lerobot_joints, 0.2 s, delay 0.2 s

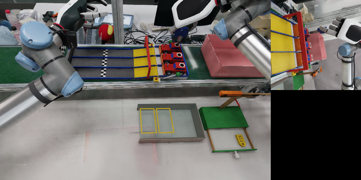R joints 79 -41 62 -14 151 -332, 795 -324 374, 21 -27 -94, 16 96 -24, 65, tips -19 101 199, -15 179 200, -17 126 121, -38 126 106, -58 118 91. L joints -52 -143 -85 27 69 24, 811 42 466, 5 -99 15, 100 5 0, 52, tips 6 102 197, 3 168 198, 8 123 121, 30 123 107, 51 116 93. Camera 183 -26 823, 52 -8 -85, -7 -100 5
{"right_j1.pos": 79.3, "right_j2.pos": -40.6, "right_j3.pos": 61.9, "right_j4.pos": -13.7, "right_j5.pos": 151.4, "right_j6.pos": -331.6, "right_grip.pos": 68, "right_thumb_x.pos": -18.7, "right_thumb_y.pos": 100.9, "right_thumb_z.pos": 199.2, "right_index_x.pos": -15.5, "right_index_y.pos": 179.0, "right_index_z.pos": 199.7, "right_middle_x.pos": -16.7, "right_middle_y.pos": 126.0, "right_middle_z.pos": 121.3, "right_ring_x.pos": -38.1, "right_ring_y.pos": 125.6, "right_ring_z.pos": 106.4, "right_little_x.pos": -58.3, "right_little_y.pos": 118.4, "right_little_z.pos": 90.7, "left_j1.pos": -51.6, "left_j2.pos": -143.5, "left_j3.pos": -85.4, "left_j4.pos": 26.7, "left_j5.pos": 69.1, "left_j6.pos": 24.0, "left_grip.pos": 54, "left_thumb_x.pos": 6.2, "left_thumb_y.pos": 102.2, "left_thumb_z.pos": 197.3, "left_index_x.pos": 2.5, "left_index_y.pos": 168.4, "left_index_z.pos": 198.2, "left_middle_x.pos": 7.5, "left_middle_y.pos": 123.5, "left_middle_z.pos": 120.7, "left_ring_x.pos": 29.9, "left_ring_y.pos": 123.1, "left_ring_z.pos": 107.1, "left_little_x.pos": 51.0, "left_little_y.pos": 116.0, "left_little_z.pos": 92.8}

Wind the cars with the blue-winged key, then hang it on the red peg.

{"right_j1.pos": 77.9, "right_j2.pos": -41.3, "right_j3.pos": 61.0, "right_j4.pos": -12.4, "right_j5.pos": 150.1, "right_j6.pos": -332.0, "right_grip.pos": 20, "right_thumb_x.pos": -18.6, "right_thumb_y.pos": 100.1, "right_thumb_z.pos": 199.4, "right_index_x.pos": -15.5, "right_index_y.pos": 179.0, "right_index_z.pos": 199.7, "right_middle_x.pos": -16.6, "right_middle_y.pos": 126.1, "right_middle_z.pos": 121.2, "right_ring_x.pos": -38.1, "right_ring_y.pos": 125.6, "right_ring_z.pos": 106.3, "right_little_x.pos": -58.3, "right_little_y.pos": 118.4, "right_little_z.pos": 90.7, "left_j1.pos": -51.6, "left_j2.pos": -143.5, "left_j3.pos": -85.4, "left_j4.pos": 26.7, "left_j5.pos": 69.1, "left_j6.pos": 24.0, "left_grip.pos": 61, "left_thumb_x.pos": 6.3, "left_thumb_y.pos": 102.8, "left_thumb_z.pos": 197.2, "left_index_x.pos": 2.6, "left_index_y.pos": 168.1, "left_index_z.pos": 198.1, "left_middle_x.pos": 7.5, "left_middle_y.pos": 123.5, "left_middle_z.pos": 120.7, "left_ring_x.pos": 29.8, "left_ring_y.pos": 123.1, "left_ring_z.pos": 107.1, "left_little_x.pos": 51.0, "left_little_y.pos": 116.0, "left_little_z.pos": 92.8}
